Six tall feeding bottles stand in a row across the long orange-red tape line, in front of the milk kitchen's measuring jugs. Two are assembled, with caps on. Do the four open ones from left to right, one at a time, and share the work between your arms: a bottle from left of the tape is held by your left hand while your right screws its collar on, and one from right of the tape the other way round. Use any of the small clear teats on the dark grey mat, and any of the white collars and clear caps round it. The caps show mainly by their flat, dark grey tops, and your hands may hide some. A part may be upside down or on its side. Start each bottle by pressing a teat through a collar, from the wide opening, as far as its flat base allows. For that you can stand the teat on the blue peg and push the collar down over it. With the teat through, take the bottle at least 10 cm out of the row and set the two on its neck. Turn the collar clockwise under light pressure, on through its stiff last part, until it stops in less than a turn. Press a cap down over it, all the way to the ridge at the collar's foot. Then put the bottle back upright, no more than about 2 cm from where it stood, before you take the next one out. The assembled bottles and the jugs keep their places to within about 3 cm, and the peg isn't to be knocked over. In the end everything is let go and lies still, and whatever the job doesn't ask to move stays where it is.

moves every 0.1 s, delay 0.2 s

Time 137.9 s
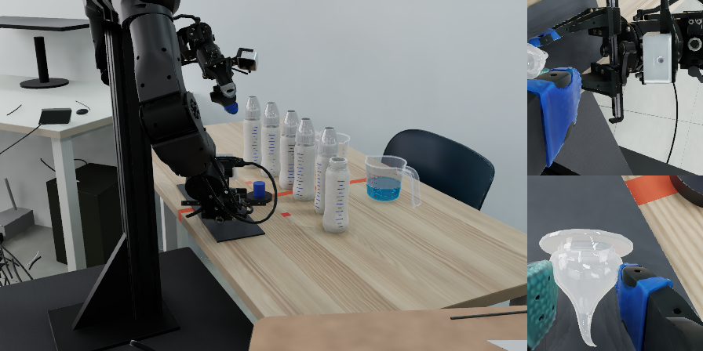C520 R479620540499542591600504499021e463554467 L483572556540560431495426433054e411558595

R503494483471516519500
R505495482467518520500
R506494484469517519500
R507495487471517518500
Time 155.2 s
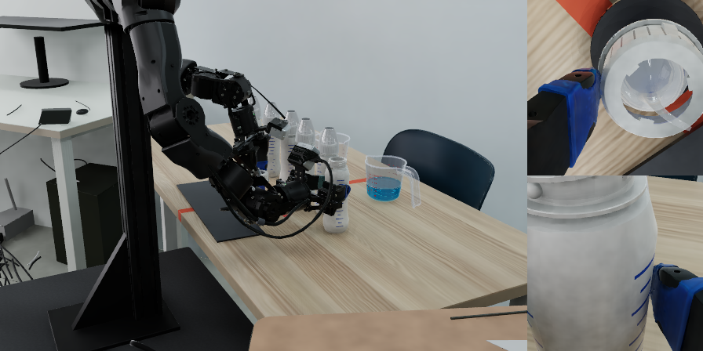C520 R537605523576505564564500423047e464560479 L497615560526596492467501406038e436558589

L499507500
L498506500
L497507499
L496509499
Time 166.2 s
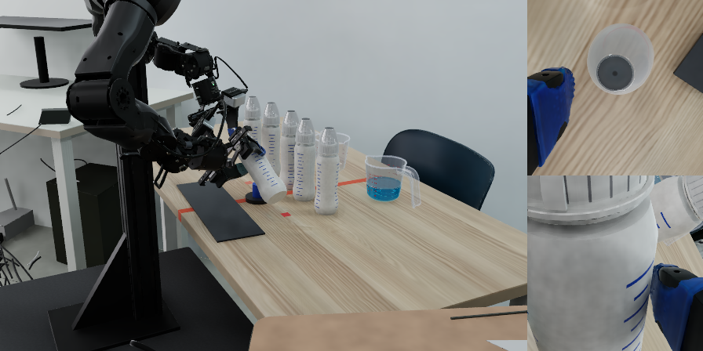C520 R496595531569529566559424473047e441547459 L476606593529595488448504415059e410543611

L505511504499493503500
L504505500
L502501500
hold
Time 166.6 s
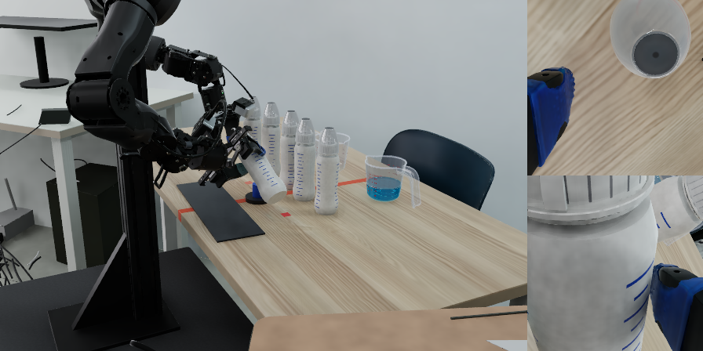C520 R496595531569529566559424473047e441547459 L476611597522597491460501408059e414546609

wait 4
L501505500500498500500
L501510499500497500500
L501520497500494500500
L501528495500493500500
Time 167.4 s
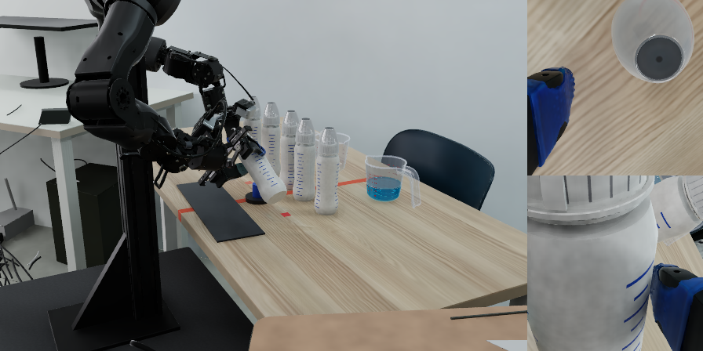C520 R496595531569530566559424473047e441547459 L477612597523597492463501407059e415547608

L500529493499495501500
L500526492
L501519495
L500513496
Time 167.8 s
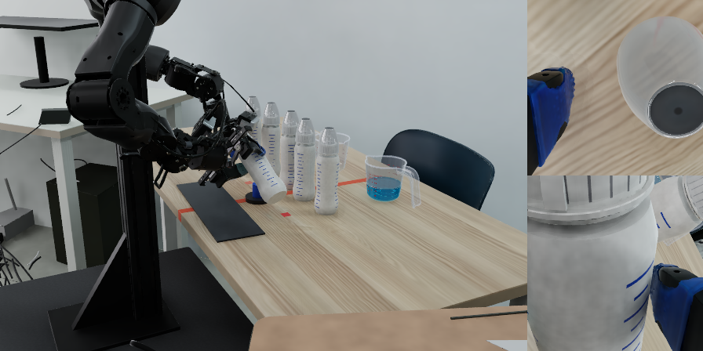C520 R496595531569530566559424473047e441547459 L479622597524597494471502404059e417551605

L500507497
L500503497
L499501498
L499501498
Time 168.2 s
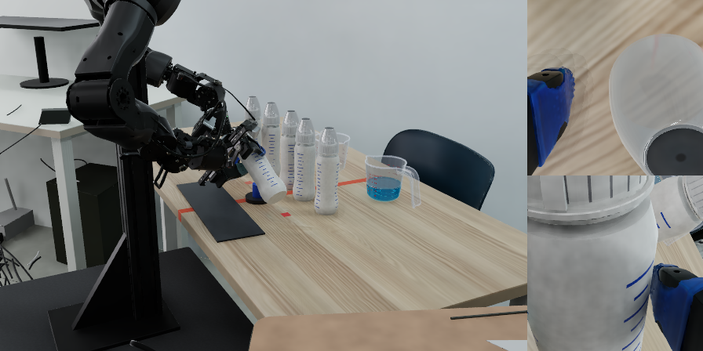C520 R496595531569530566559424473047e441547459 L479625596524597494472501404059e418552603

L498501499
L498501499500501500467
L499501499500500500467
L500501500500500500479
L499501500500500501484
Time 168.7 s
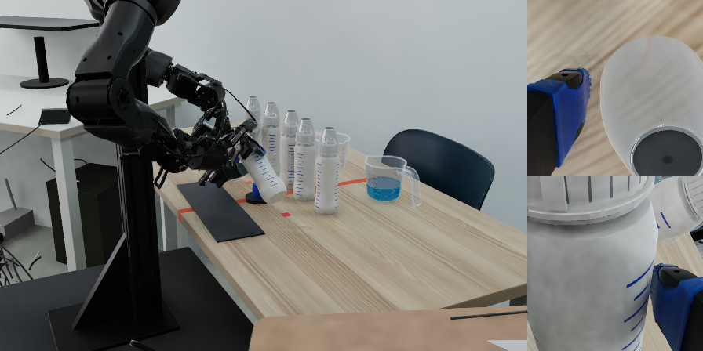C520 R496595531569530566559424473047e441547459 L479625596524597494471501404043e418552603

L500500499500500500484
L500500499500500500484
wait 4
L500494500
L500487500
L500471497497498499490
L499460496496496500490
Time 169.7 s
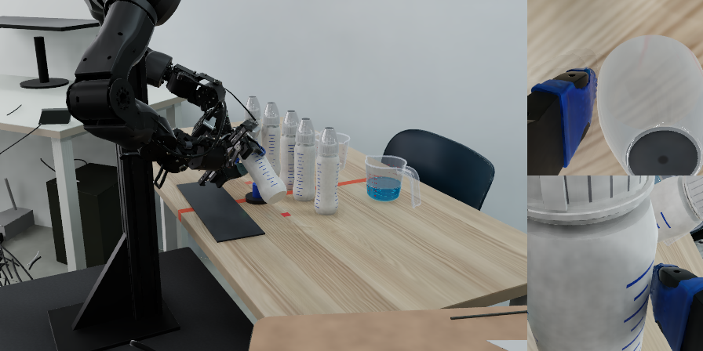C520 R496595531569530566559424473047e441547459 L479623594524597493469500405042e418551604

L502450485488490499490
L502446473480484498490
L502449464476482497490
L499455460474481499490
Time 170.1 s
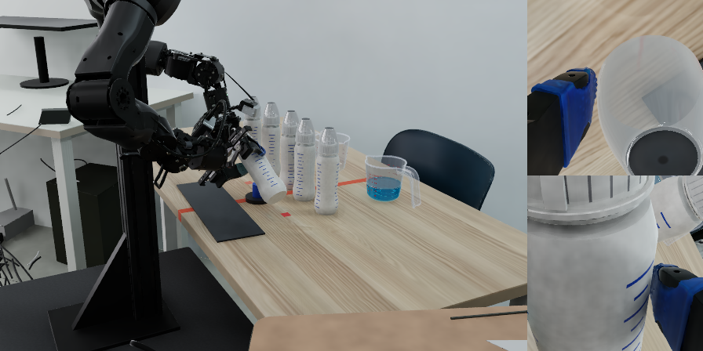C520 R496595531569530566559424473047e441547459 L480602584528593476487479403042e413549606

L499455456471480499490
L500453453470479498490
L500458453471480499490
L500463454472482498490e485526462
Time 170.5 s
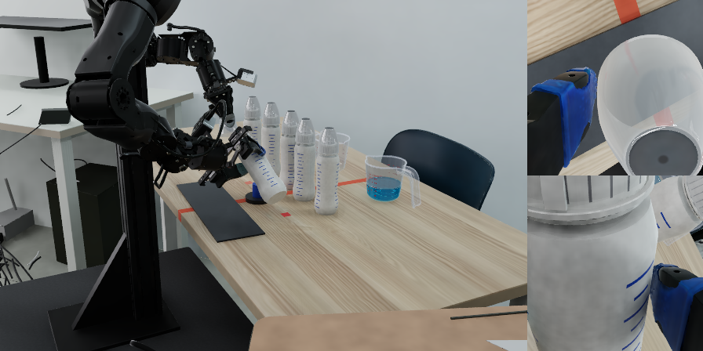C520 R496595531569530566559424473047e441547459 L481583567541578452514443419042e408552601

L503481458477486498490e488529453
L506496458480488499490
L509510466487493501490
L511516473494498501490
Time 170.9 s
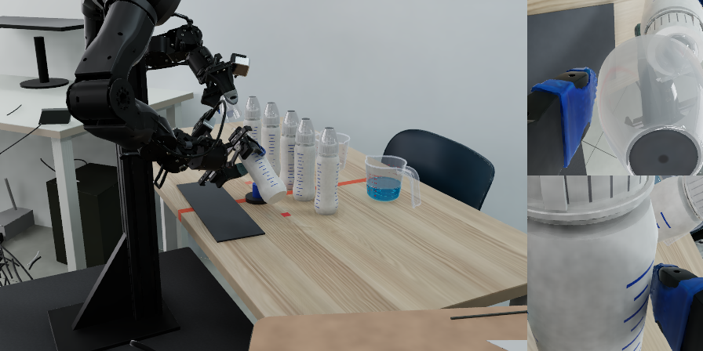C520 R496595531569530566559424473047e441547459 L483575554554562442524423441042e406558591

L511514483e508510475
L509508488e507508477
L505502493
L502501498
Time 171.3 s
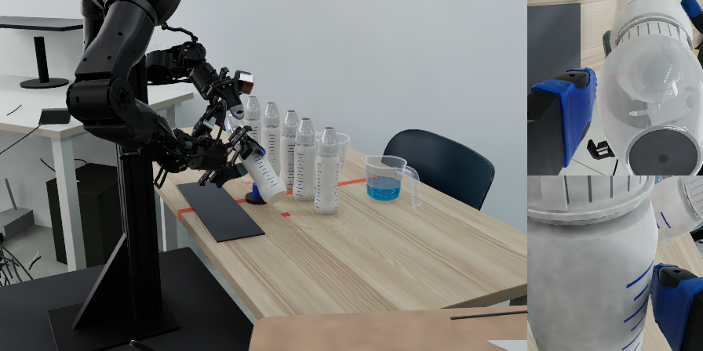C520 R496595531569530566559424473047e441547459 L487581545554559440526421445042e407563582

hold
hold
hold
hold
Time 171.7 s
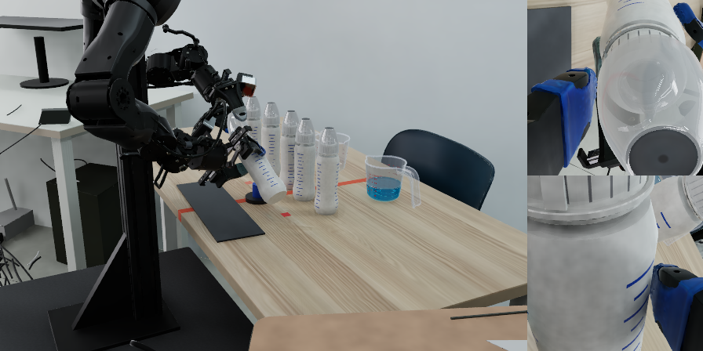C520 R496595531569530566559424473047e441547459 L488581545554559440526420445042e407563580

hold
L499501500
L499502499
L499504496
L499506492
L500506491
L500506491
L501504494
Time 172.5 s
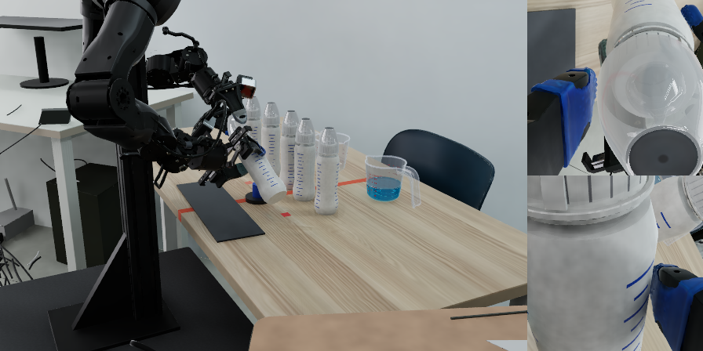C520 R496595531569530566559424473047e441547459 L488583543554559440526421445042e407564578

L501503495e501502490
L500502497e500502492
L499501497
hold
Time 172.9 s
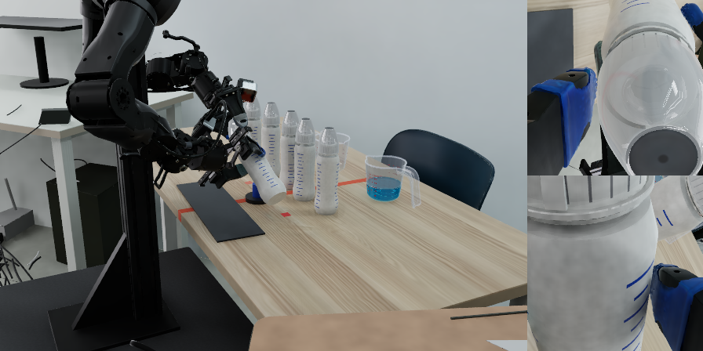C520 R496596531569530566559424473047e441547459 L488584541554559440526421445042e407564577

hold
L500501499500498499490
L500501499501496498490
L500503497502493496490
L501504496503490494490
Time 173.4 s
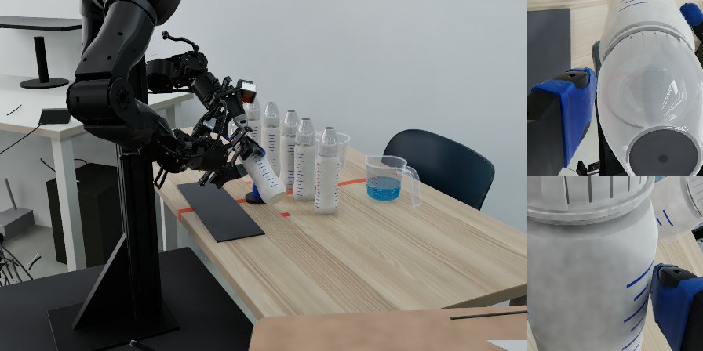C520 R496596531569530566559424473047e441547459 L488585541557558442526420445042e405564574

L504507495503491495490
L505508492502494497490
R499499502 L505508493501497499490
R498497504 L504506495
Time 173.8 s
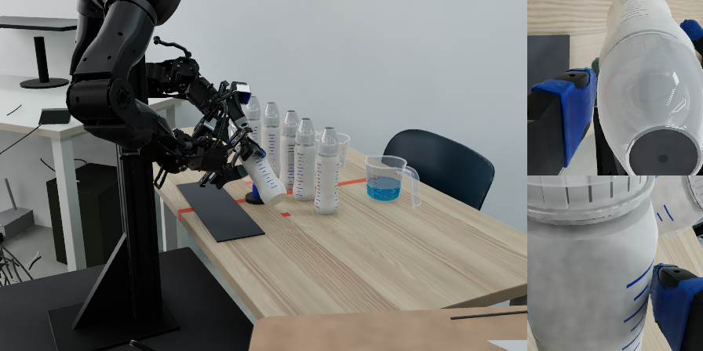C520 R496596530570531564559424473047e441547459 L490587539566556450526420446042e403564570

R498498503 L503503498
R498497504 L502502499
R498496505
R497496505
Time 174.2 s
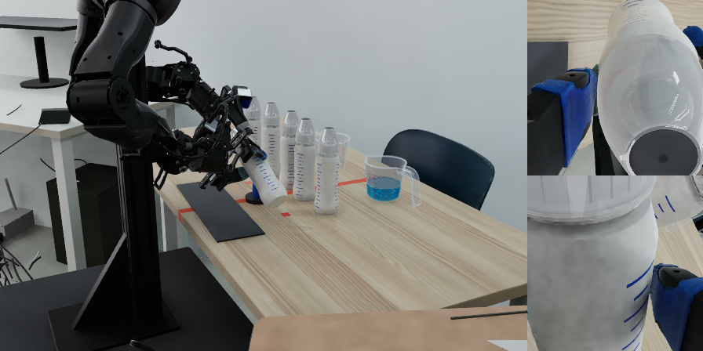C520 R497597530570532564559424473047e441547459 L490588538566556450527420446042e403564569

R497496505
R497496505
R498496505501498499490
R498496505501498499490
R497496505502498499490 L499499503
R497496505 L497496505
R497497504 L498496505501499499514
R498500502 L499499502501499500513
L500501500500500500509
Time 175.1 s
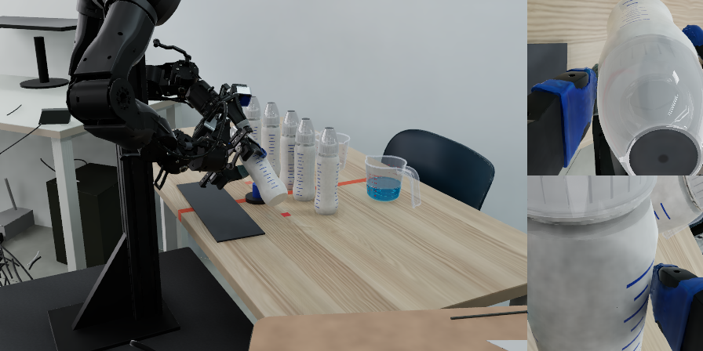C520 R496595531569529566558423473047e441547459 L490586539567555451526420445044e402564569

R504506493497503501490
R504505494498502501490
R502503496
R501502498 L497495505
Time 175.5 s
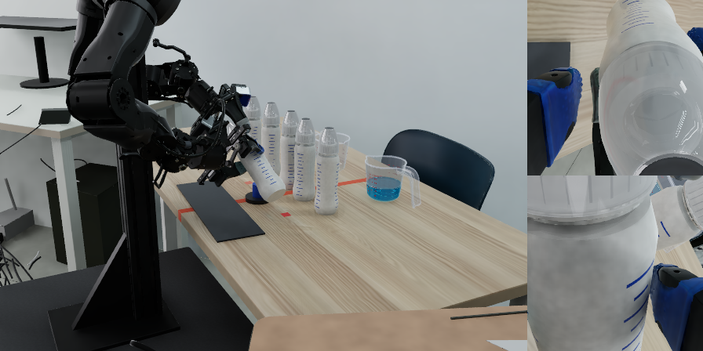C520 R495595532568529567559424473047e441547459 L489587539567556451527421445053e402564570

L494491510
L486483520
Re493501503 L480478527
Re492501503 L482482523
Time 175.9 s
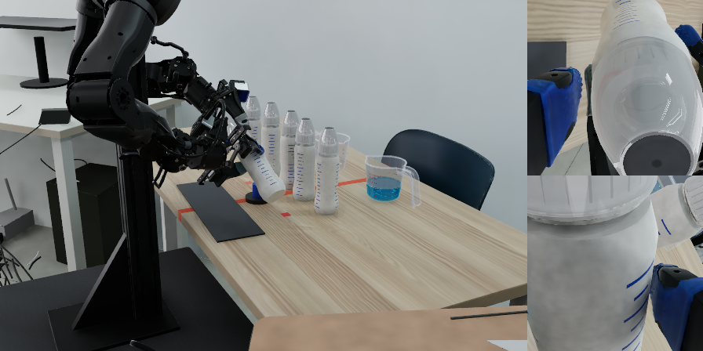C520 R496595532568529567559424473047e440547459 L486581544567555450525420446053e399563572

L487490516
R505499497504501503490 L492497508
R511499494508502505490 L497500503
R527498484519506510490
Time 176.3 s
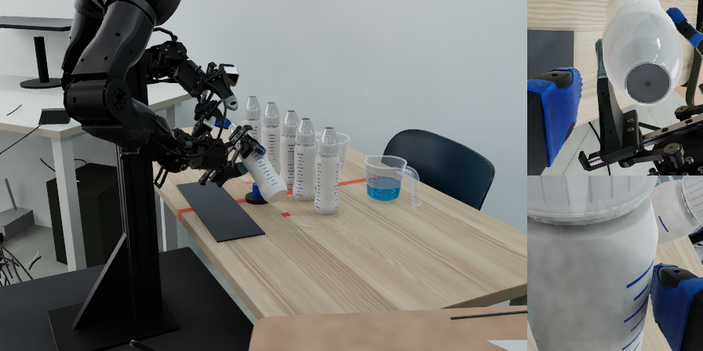C520 R496595532569528567560426470047e440548460 L482577549567555451526420445053e396561575

R540497476528508515490
R549495471531510516490
R550494471532510516490
R550495475530510515490 Le500501493
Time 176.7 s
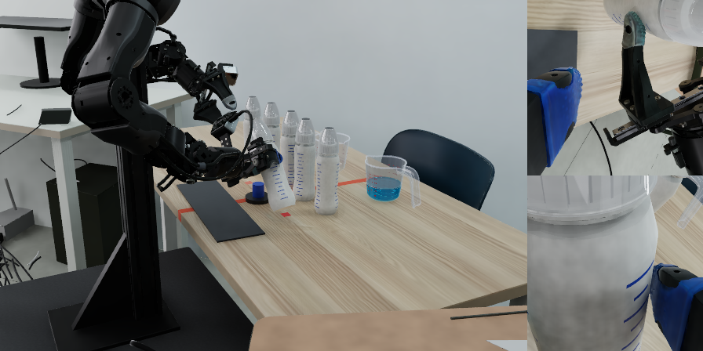C520 R508595524570520568569458441047e444549460 L482577549567555451526420445053e395561575

R551497479528509514490 Le500501493
R545503495520506508490
R539509508511505503490
R529514517506502501490
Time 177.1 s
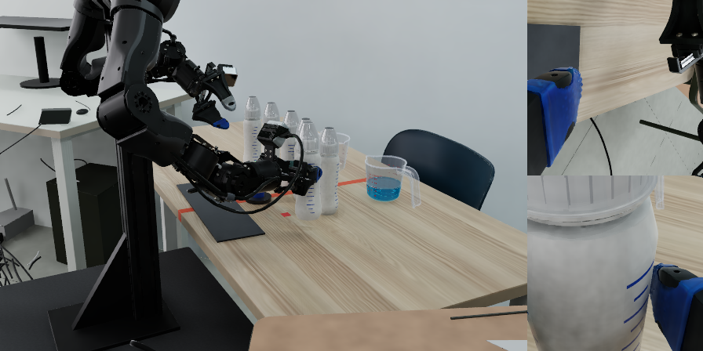C520 R527596516575511565566496425047e451554465 L482578549566556451527421446053e395561575

R522516519504501500490
R514515514
R508512510
R503508505
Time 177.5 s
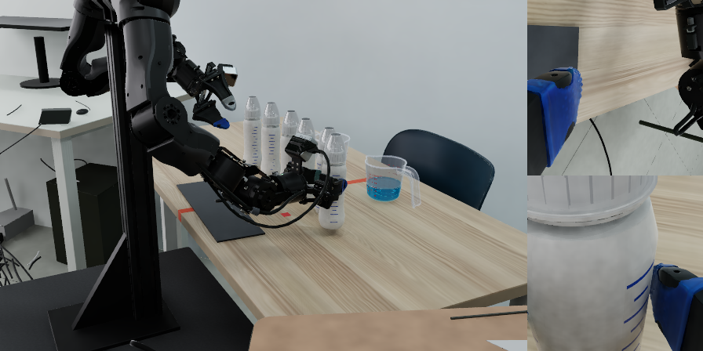C520 R536603521577510563564500423047e459559474 L482578549567556451527420446053e395561574

R501503504 Le500501493
R499500504 Le500501493
R498500504
R498500503
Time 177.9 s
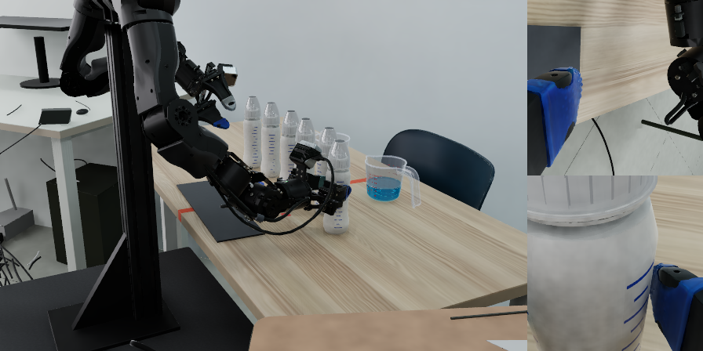C520 R537605521577509563563500423047e462560477 L482577549567556451526420446053e395561573

R498500503
R498500503
R499500502
hold
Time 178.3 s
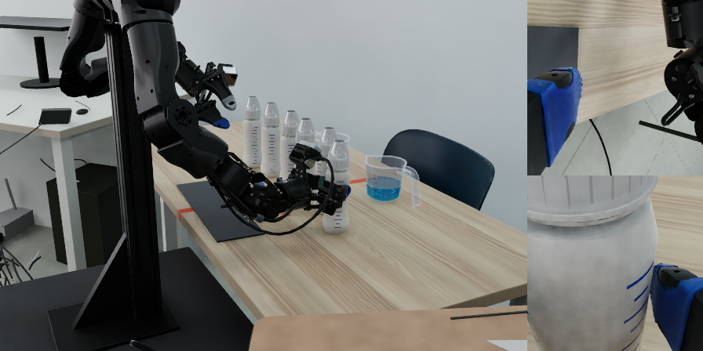C520 R537605522577508564564501423047e462561478 L482577549567556451526420446053e395561573

hold
hold
hold
R500500500500500500522
R500500500500500500522
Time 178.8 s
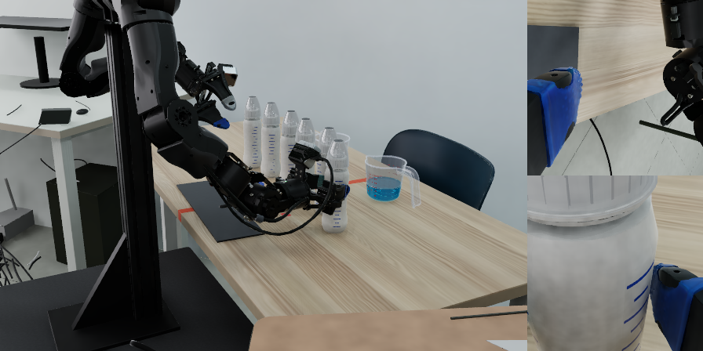C520 R536605523576508564564501423049e462561478 L482577549567556451526420446053e395561573

R500500500500500500516
hold
hold
hold
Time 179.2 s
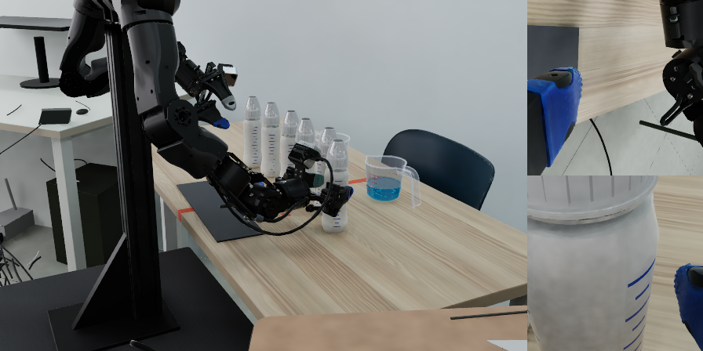C520 R536605523576508564564502423067e462561478 L482577549567556451526420446053e395561572

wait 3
R499500498
R497499497
R491499492
R485499488
R479499480
R474497475
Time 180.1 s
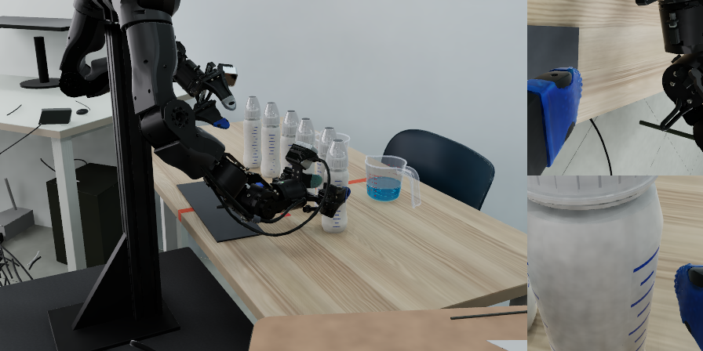C520 R533605521576509565565502424067e459560475 L482577549567556451526420446053e395561572

R468498470
R464498468
R472499475
R482500483
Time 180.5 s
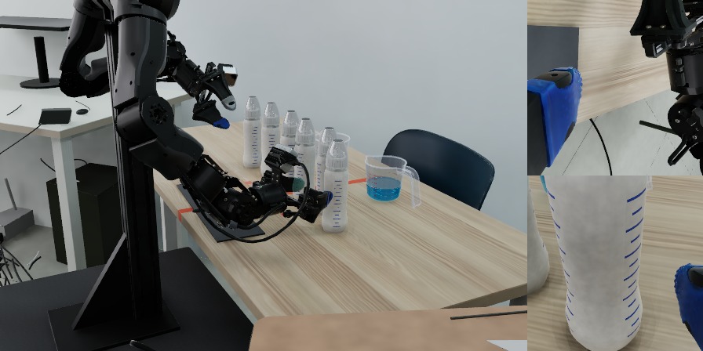C520 R520604510576509565565502424067e451556468 L482577549567556451526420446053e395561572

R492498491
R498497496
R500498498
R501499498
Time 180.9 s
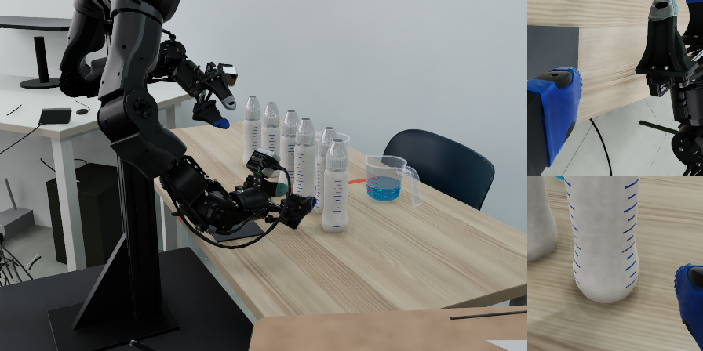C520 R517604507576509565565502424067e448554465 L482577549567556451526420446053e395561572

R501499498
hold
hold
hold
hold
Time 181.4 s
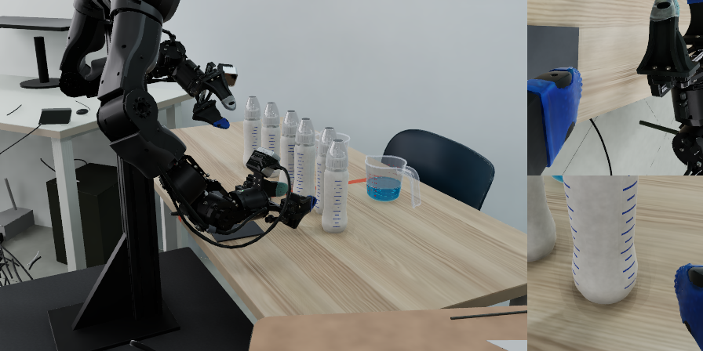C520 R517603507576509564565502424067e448554465 L482577549567556451526420446053e395561572

hold
hold
hold
hold
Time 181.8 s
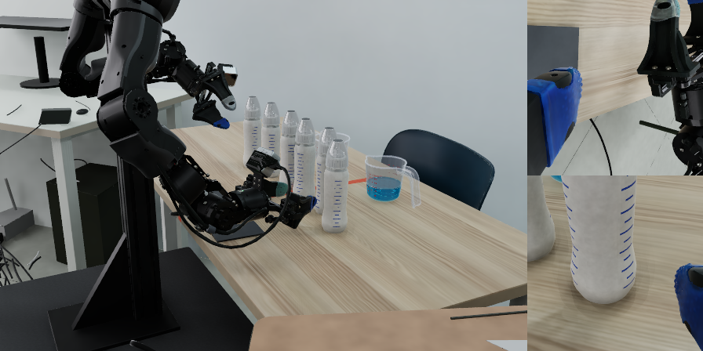C520 R517603507576509564564502424067e448554465 L482577549567556451526420446053e395561572

hold
hold
hold
hold
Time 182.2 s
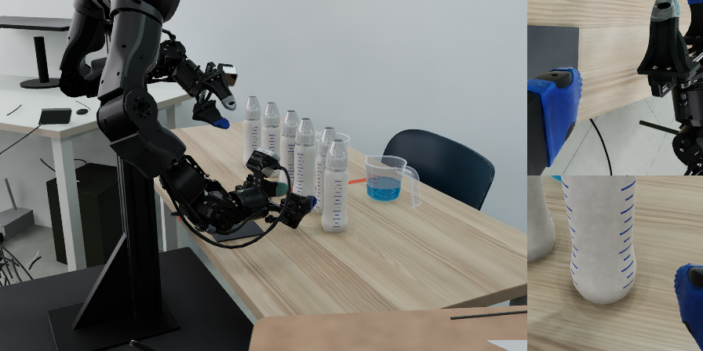C520 R517603507576509564564502424067e448554465 L482577549567556451526420446053e395561572

hold
hold
hold
hold
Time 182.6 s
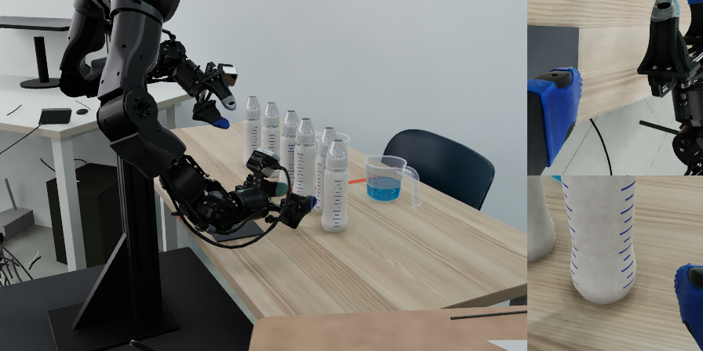C520 R517603507576509564564502424067e448554465 L482577549567556451526420446053e395561572

done
